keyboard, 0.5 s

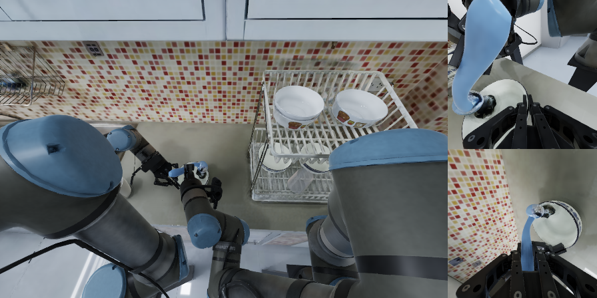R -162 588 304, -34 49 80, -13 82 -56, 27. L -216 688 279, 62 58 -52, -72 18 -67, 7. Camera 758, -2 82 57, 100 2 0

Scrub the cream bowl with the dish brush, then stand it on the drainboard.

R> a25 r3 w7 i2 q3 j21 x27 L> x7
